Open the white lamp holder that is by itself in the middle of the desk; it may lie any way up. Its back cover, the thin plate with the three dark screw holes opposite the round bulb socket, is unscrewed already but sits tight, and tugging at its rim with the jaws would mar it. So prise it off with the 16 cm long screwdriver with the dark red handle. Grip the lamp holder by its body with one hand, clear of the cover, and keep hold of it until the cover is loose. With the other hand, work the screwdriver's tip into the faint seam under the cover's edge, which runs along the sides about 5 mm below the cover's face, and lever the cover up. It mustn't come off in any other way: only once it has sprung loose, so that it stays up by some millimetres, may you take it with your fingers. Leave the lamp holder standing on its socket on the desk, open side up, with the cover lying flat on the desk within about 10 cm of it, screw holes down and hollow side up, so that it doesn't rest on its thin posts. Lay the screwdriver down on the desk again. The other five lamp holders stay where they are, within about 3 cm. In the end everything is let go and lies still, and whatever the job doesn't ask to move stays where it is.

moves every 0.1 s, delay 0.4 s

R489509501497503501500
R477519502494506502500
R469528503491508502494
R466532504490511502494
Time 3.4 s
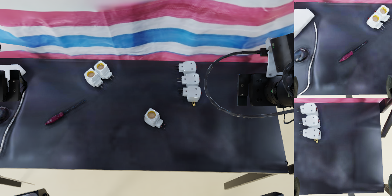C567 R565646317502589545600499498098 L412645321501588547600499499098

R468531506492514502500
R480519505496512501500
R480519506496512501495
R477520506496512502495
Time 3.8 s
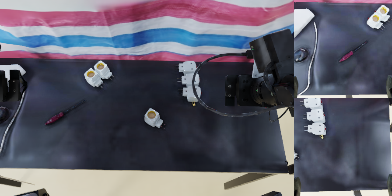C567 R556653317501593536600501495093 L412645321501588547600499499098

R469526506494512502500
R465529507493512502495
R464529506492513502495
R463528506492513503500
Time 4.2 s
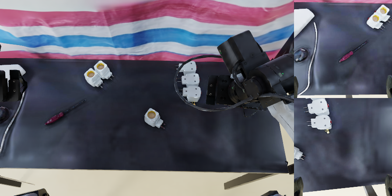C567 R548660318502596529599502485089 L412645321501588547600499499098

R473515505496510504500
R473513504496510505500
R470515504496511505500
R463522504493511504500
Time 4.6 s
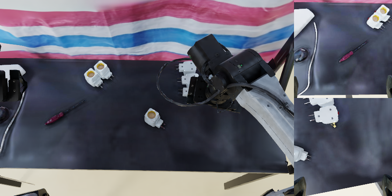C567 R538671320505598518597500476085 L412645321501588547600499499098

R459528504491511504492
R460528503491512504492
R460526503492512504500
R472515501495509504500
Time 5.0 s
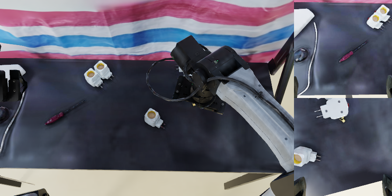C567 R529677321503599512594501467085 L412645321501588547600499499098

R472516501494509503495
R473516501493509503495
R470519501493509502500
R474520497492507501500
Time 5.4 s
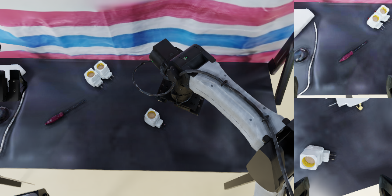C567 R518687323501600503591501458077 L412645321501588547600499499098

R482513496494505501500
R485509497495505501500
R487507497496505501500
R487508497496504500500
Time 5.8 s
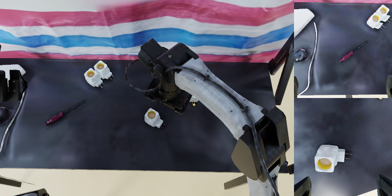C567 R510692325498600498587501451073 L412645321501588547600499499098

R489510496496503500500
R489509497496503499500
R490508497496502500500
R490507497496502500500
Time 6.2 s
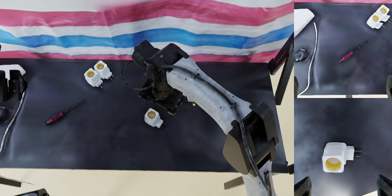C567 R506695326495600495585501447073 L412645321501588547600499499098

R492508495496502499500
R493506496497502499500
R495504495497501498500
R497503495
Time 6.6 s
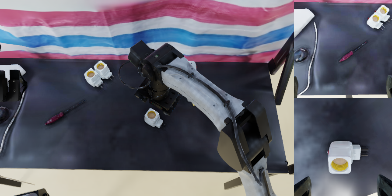C567 R503697326494600493584501445073 L412645321501588547600499499098

R498502495
R500503494498500498500
R500503494498500498500
R500503495
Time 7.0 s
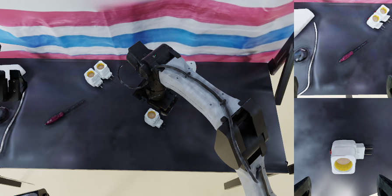C567 R502698327493599492583501444073 L412645321501588547600499499098

R500503497
R501502499
hold
R500498500
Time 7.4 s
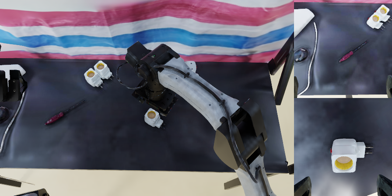C567 R501698326494599491583500444073 L412645321501588547600499499098

R500498501
R500498501
R500498501
R500498501
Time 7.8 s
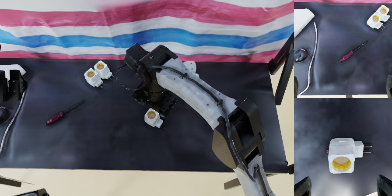C567 R502699325495599490583498444073 L412645321501588547600499499098

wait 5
R498505499497500502492
R496512498493500505492
R495520497490500506492
R495526497489499506495
R498526498491499504500
R499525497492499503500
R500522497493499503500
R501522497494498503500
